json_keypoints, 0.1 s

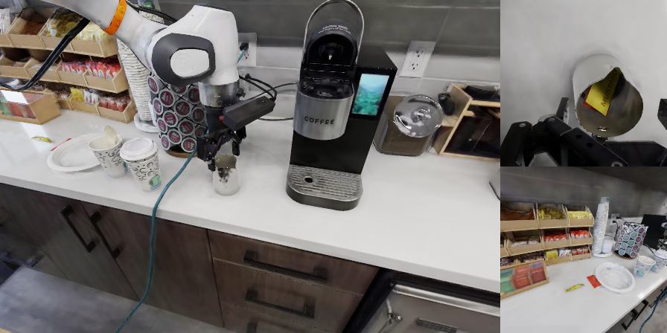R 556 -348 92, -4 -1 -100, -93 37 3, 88. Camera 78 -567 478, 76 24 -61, 29 -96 0
{"arm": {"points": [560.1, -346.3, 212.4, 606.0, -367.9, 90.9, 505.8, -327.8, 94.0]}}

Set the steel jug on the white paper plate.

{"arm": {"points": [560.8, -347.7, 193.8, 610.8, -368.4, 73.8, 510.6, -328.2, 73.7]}}
